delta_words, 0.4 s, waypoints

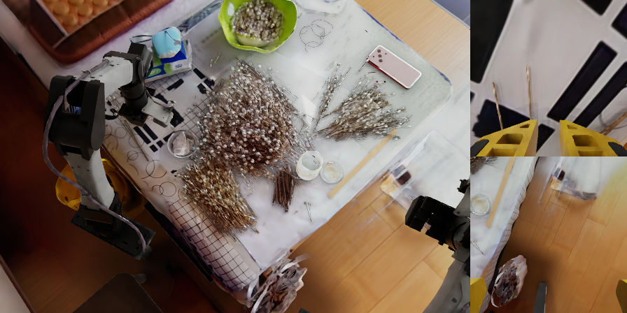R 397 779 172, 19 90 39, 89 1 -45, 94. L -261 1062 539, -2 100 -7, -33 -7 -94, 14. Camera 1088, 0 93 37, 100 0 0

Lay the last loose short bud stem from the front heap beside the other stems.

R right 0 L right 103 up 68 near 114 tipaway 3 cw 17 tipright 1 open 2
